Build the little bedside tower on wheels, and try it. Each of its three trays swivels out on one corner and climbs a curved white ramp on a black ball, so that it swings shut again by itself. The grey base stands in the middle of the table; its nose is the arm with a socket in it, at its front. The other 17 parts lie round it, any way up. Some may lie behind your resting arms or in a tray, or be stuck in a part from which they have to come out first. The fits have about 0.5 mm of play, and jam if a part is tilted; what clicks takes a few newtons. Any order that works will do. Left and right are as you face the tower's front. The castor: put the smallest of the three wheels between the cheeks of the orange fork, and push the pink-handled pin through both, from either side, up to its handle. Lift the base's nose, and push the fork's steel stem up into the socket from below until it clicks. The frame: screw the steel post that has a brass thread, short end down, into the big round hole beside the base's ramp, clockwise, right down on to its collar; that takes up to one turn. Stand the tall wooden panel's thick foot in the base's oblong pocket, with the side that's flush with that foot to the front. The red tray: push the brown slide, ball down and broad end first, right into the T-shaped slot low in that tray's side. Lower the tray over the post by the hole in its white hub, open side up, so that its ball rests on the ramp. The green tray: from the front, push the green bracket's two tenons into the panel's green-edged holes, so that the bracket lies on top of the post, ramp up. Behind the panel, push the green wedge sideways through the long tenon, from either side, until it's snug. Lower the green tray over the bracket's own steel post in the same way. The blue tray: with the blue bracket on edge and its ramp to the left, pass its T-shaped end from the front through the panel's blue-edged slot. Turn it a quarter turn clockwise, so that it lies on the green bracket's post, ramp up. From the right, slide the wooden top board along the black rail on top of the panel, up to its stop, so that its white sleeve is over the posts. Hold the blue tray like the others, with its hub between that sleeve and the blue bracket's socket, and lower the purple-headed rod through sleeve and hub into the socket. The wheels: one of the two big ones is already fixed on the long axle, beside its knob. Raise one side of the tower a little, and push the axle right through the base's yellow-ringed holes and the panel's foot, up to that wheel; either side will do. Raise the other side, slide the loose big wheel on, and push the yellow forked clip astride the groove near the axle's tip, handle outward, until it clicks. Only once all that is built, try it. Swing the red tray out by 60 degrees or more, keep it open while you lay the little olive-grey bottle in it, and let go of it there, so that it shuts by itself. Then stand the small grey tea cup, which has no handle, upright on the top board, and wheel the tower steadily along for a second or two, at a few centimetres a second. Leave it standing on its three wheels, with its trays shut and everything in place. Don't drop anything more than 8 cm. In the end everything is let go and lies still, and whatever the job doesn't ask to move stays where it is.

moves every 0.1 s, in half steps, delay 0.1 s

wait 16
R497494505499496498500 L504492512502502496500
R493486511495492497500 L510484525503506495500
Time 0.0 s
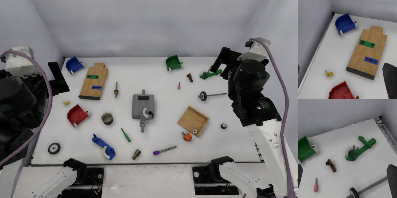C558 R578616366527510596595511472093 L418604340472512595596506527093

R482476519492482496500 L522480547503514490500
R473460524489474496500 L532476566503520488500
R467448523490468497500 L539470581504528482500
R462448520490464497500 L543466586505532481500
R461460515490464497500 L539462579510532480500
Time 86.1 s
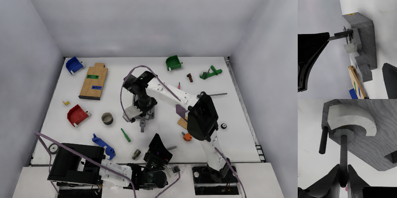C558 R504690355502600501433500574008 L510691315544524587483597482092

R502512496498612501500
R502510496498612501500
R502510496500614500500
R502510496500614500500
R501510494500614500500
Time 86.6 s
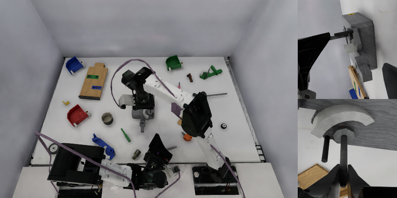C558 R504690355501600501490499599008 L510691315544524587483597482092

R501510494500612500500
R499508496500612500500
R499508496499612498500
R499508496499614498500
R498508494499614498500
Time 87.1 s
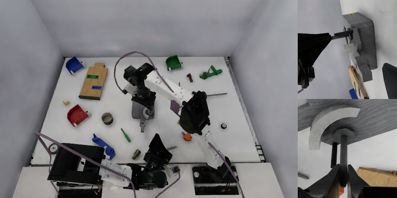C558 R504690355500600501551499586008 L510691315544524587483597482092

R498508494499612498500
R498506494499612498500
R497506492499612498500
R497506492499612498500
R499506493500612500500
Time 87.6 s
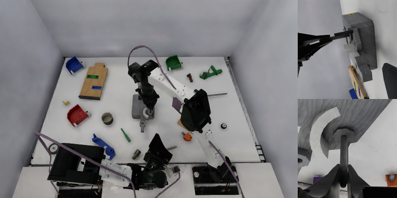C558 R504691355501600500593499538008 L510691315544524587483597482092

R498506491500612500500
R497506492500612500500
R497506492500612500500
R497506492500612497500
R497506492500614497500
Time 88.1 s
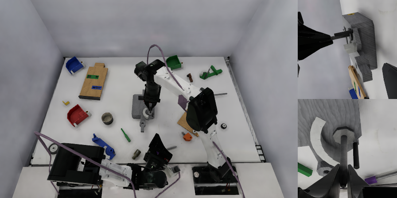C558 R504691356500600500597500475008 L510691315544524587483597482092

R495506491499614498500
R497504492499614498500
R498504494500584497500
R496504495500556497500
R498504494502530499500
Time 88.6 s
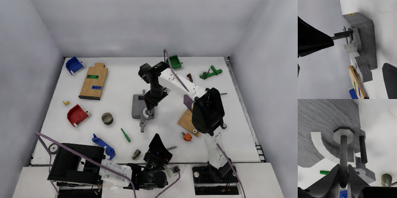C558 R504691355501600499568499426008 L510691315544524587483597482092

R499504496503520498500
R499504496503512498500
R498504494503508498500
R499502496503508498500
R499504496503506498500
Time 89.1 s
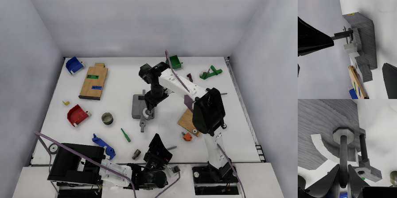C558 R504691355501600499562498421008 L510691315544524587483597482092

R499502496503506498500
R499504496503506498500
R499504496503506498500
R499502496503506498500
R499504496503506498500
R499500498502504499490
R500498500500500500493
R499498498500500500538
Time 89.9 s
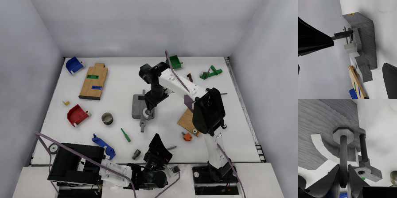C558 R504691355501600499561498421008 L510691315544524587483597482092

R498498497500500500538
R496498498500500500532
hold
hold
hold
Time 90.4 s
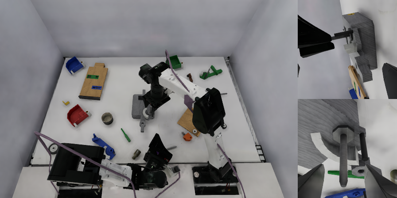C558 R503691355500600498561498421044 L510691315544524587483597482092

hold
hold
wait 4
R501490502 L494486518500500516491
R503480500 L487474536496500531491
R503454500 L476460550493500546484
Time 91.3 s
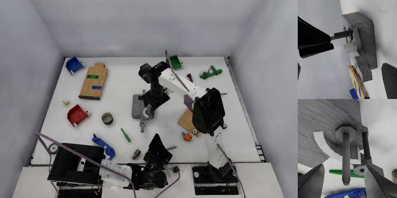C558 R503690356500600499561500421044 L510691315543525587480596482087

R506434495 L469446558490502549490
R511448491496500495500 L454450552485504555493
R516474485494500492500 L439464546483506562500
R520498480490500490500 L426476545477506564500
R515500480492500493500 L419482546471504561500
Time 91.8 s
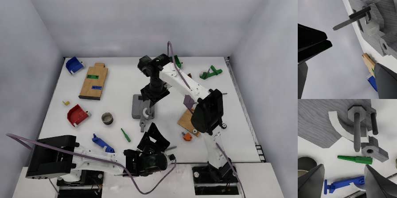C558 R502681357498600502561503421044 L503681326533539586459588475074

R511498489495500497500 L417488550467502554500
R508496491 L420494553463498550500
R508496491 L442502536469500538500
R505496491 L442508536464498531500
R505496491 L440510537460498527500
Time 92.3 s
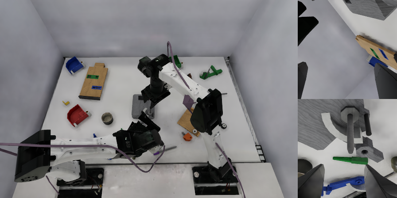C558 R502681356499600500561500421044 L491677336518558579442571461074

R505496491 L449504535465496520500
R505496491 L440502534463494514500
R505496491 L436506525456494512500
R504496492 L444506519462496510500
R505496493 L436500515459492507500
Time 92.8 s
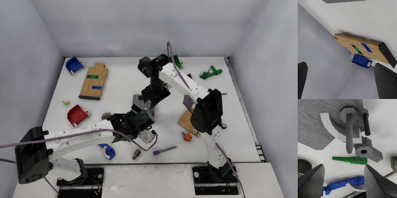C558 R502681356500600499561500421044 L479678345505575565440555442074

R505496493 L432502508455494505500
R503496495 L444500503461496503500
R503496495 L437498501460492498500
R503496495 L438498493456492496500
R503496495 L429496507452486494500
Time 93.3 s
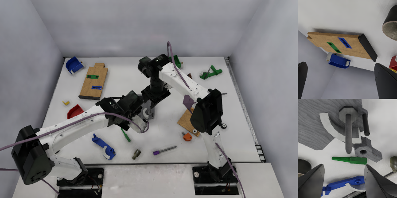C558 R503681356500600499561499421044 L467677350500587550446542427074

R502496493 L423494525454482493500
R503496495 L439508538456484496500
R502496496 L452518546458486498500
R502496496 L463518544463490499500
R502496496 L464520548469490496500
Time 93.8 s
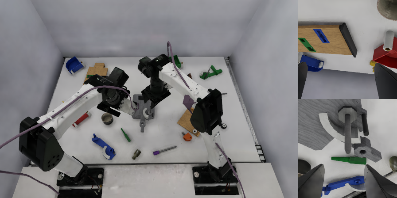C558 R503681356500600499561499421044 L454675361496595532461528412074

R502496496 L458522546473490495500
R502496496 L454524552473488495500
R502496496 L468520533479494496500
R502496496 L466522532479494493500
R502496496 L461526528479494493500
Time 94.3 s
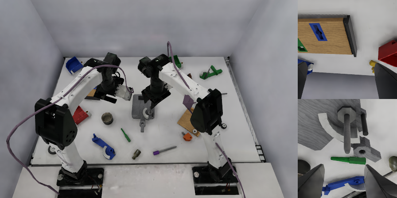C558 R503681356500600499561499421044 L446678374494597522471519406074

R502496496 L449528542478490492500
R502496496 L458526531481492495500
R502496496 L456532522479492493500
R500496497 L456532519480492490500
R502496496 L445534531481490489500
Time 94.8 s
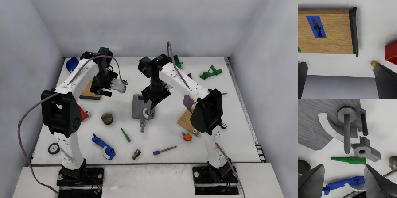C558 R503681356500600499561499421044 L438682382494599516479514403074

R500496497 L452530520483492491500
R500496497 L456538512481494492500
R500496497 L467536503483496491500
R500496497 L468536508484496490500
R500496497 L464536506484494490500
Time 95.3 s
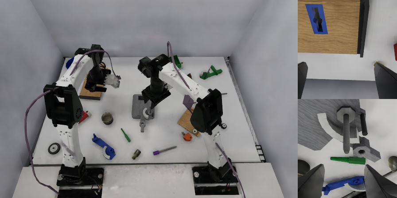C558 R503681356500600498561499421044 L428688390495599510487510401074

R500496497 L474528500487496490500
R500496497 L488526494488500491500
R502496499 L501526489490502490500
R502496499 L504528489491504492500
R502496499 L504534489491502492500
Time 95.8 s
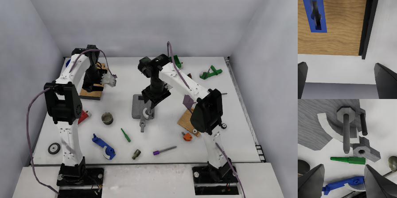C558 R503681356500600498561499421044 L424692392496600508491508401074

R500496497 L501538489489502493500
R500496497 L500542487489502493500
R500496497 L501542489489502493500
R500496497 L500538487489502493500
R500496497 L500530487491502492500
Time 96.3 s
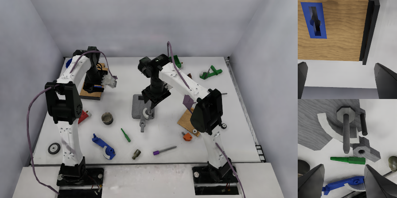C558 R503681356500600498561499421044 L424695393496600508490507401074

L500526487491502492500
L500524484491502492500
L499520486491502492500
L500520484489502493500
L500518484489502493500
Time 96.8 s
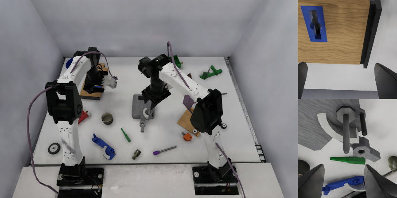C558 R503681355500600498561499421044 L424696393496600508490507401074

L500518484489502493500
L500518484491502492500
L500518484489502493500
L500516484491500495500
L500516484491500495500
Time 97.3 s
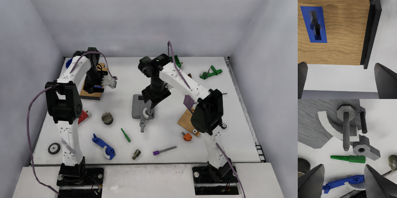C558 R503681355500600499561499421044 L424697393497600508490507401074

L500514484491500495500
L502514486491500495500
L500514484492500496500
L500512484492500496500
L500510484492500496500
L500510484492500496500
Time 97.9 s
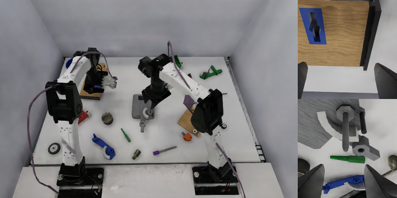C558 R503681355500600499561499421044 L424697393498600507490507401074

L500512484492500496500
L500512484492500496500
L500512484492500496500
L500512484492500496500
L500510484492500496500
L502532480489502493500
L504554476487502490500
L504566479488502491500
L506564495495502491500
L506552508501502494500
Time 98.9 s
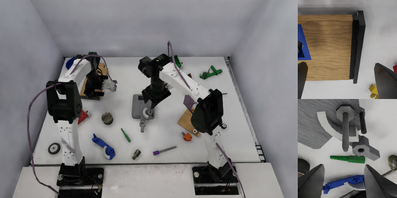C558 R503681355500600499561499421044 L424704389500600500490500400074

L506544513503502495500
L504534512
L503528508
L503526508
L502526506
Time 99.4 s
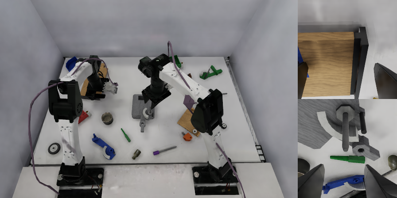C558 R503681355500600499561499421044 L424709389501600500490501401074

L502520516506500498500
L503516523508500501500
L503514523508500501460
L502516522508500501460
L502514516506500501460
L501514512506500501464
L501512512506500501468
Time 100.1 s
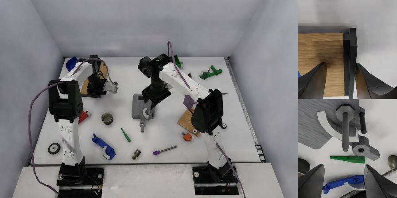C558 R503681355500600499561499421044 L424709391501600502490503401024

L503512513506502501486
L503512513506502501495
L503512513506502501495
L503512513506502501495
L504480512506502498495
L503448510506502495495
L505432509506502495495
L503418508506502495495
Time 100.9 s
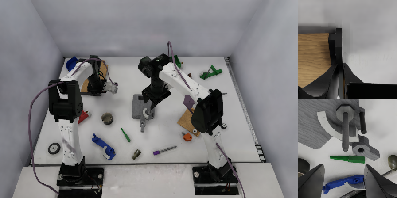C558 R503681355500600499561499421044 L424709390501600502491502400006

L504410505506502495495
L501404504506502498495
L499414508510502500495
L497428510510502500495
L497452510510502500495
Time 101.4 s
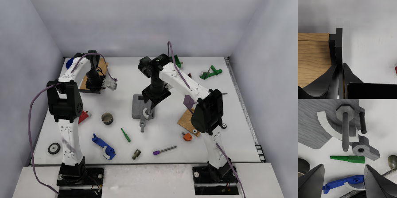C558 R503681355500600499561499421044 L425702390503600500490501401006

L497460510510500503495
L498466517512500503495
L498470520512500503495
L498476520512500506495
L498476520512500506495
L498476520511500504495
L498476520511500504495
L499476518511500504495
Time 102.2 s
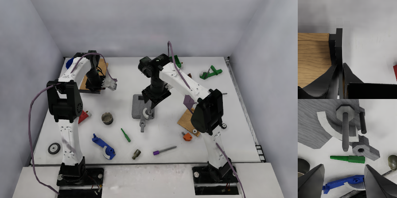C558 R503681355500600499561499421044 L425701390503600499490500401006

L498476520511500504495
L498476520511500504495
L498476520511500504495
L498476520511500504495
L498476520511500504495
L499476518511500504495
L499476518511500504495
L498478517510500503495
L498478514508500501495
L500480513508500501495
L500480513508500501495
L500480510508500501495
L499480511508500501495
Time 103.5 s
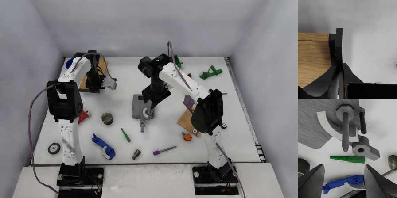C558 R503681355500600499561499421044 L424701391502600501490501401006

L500480510507500499495
L499480508506500501495
L501480507506500501495
L501480507506500501495
L501480507506500501495
L501480507506500501495
L501480507506500501495
L501480507506500501495
L499484506
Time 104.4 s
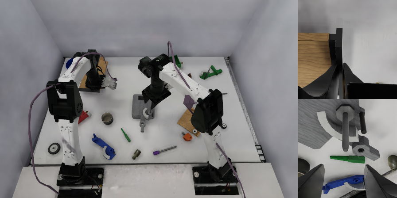C558 R503681355500600499561499421044 L424700392502600502490503401006

L498486501
L498488501
L500488500
L500488500
L500490500
L499490498
L499490498
L499490498
L499490498
L499490498
L500490500
L500496497504498499495
L500504497507496499495
L499532496504496499495
L501556494500496500495
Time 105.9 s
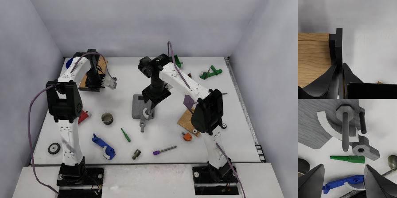C558 R503681355500600499561499421044 L424700392502600504490504401006

L500566500
L501568502
L500556503500496500540
L500548500497498500540
L501540494494498499540
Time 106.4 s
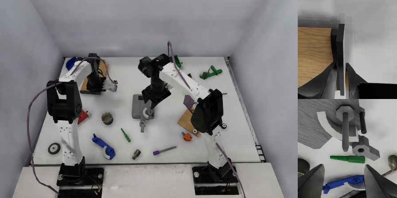C558 R503681355500600499561499421044 L424706393501600508491508401027

L502542480489498499532
L502542473486498498527
L502542470484498500516
L502544468483498498500
L502544468483498498500
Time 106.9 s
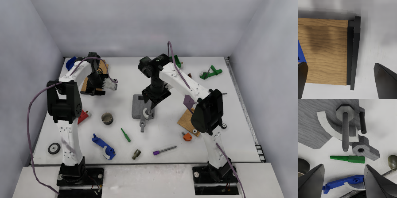C558 R503681355500600499561499421044 L424706396500599512491512401074

L502544468483498498500
L505502471488498497500
L503460475490498497500
L502440473490498497500
L500424472492498496500
L501450466490498497500
L503484459483498498500
L503520459479500499500
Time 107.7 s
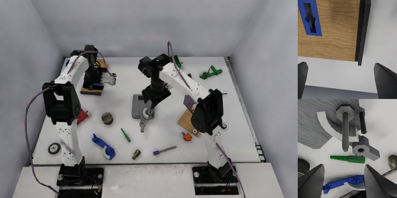C558 R503681355500600499561499421044 L424694397500599516491516402074

L503536465478500497500
L502544468478500497500
L504548469478502497500
L506554469478502497500
L506558469476502499500
L505558471476502499500
L504558469476502499500
L504558469478502497500
